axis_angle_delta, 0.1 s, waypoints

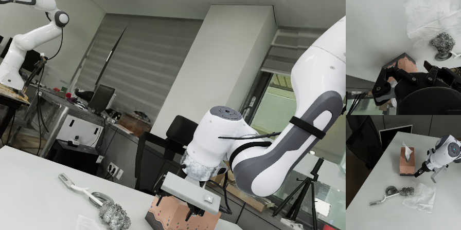R 631 124 106, 44 -20 -88, 42 91 0, 89. Camera 60 460 314, 94 -34 7, -33 -83 44

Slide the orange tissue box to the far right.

position: 0.9 -0.4 -1.0; rotation: -0.37 -0.88 -0.31 1.3
